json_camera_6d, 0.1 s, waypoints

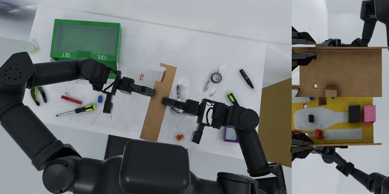R 79 18 946, -96 -26 3, 0 -13 -99, 4. L 20 -17 953, 96 27 -3, 0 13 99, 21. Camera 1191, 0 -14 -99
{"right": {"position": [0.079, 0.018, 0.946], "rotation": [-0.263, 0.957, -0.125, 0.002, -0.129, -0.992], "gripper": 0.004}, "left": {"position": [0.020, -0.017, 0.953], "rotation": [-0.269, 0.955, -0.124, -0.001, 0.128, 0.992], "gripper": 0.021}}

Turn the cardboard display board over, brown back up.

{"right": {"position": [0.079, 0.018, 0.945], "rotation": [-0.260, 0.958, -0.123, -0.007, -0.129, -0.992], "gripper": 0.000}, "left": {"position": [0.033, -0.012, 0.951], "rotation": [-0.274, 0.953, -0.126, 0.003, 0.132, 0.991], "gripper": 0.019}}
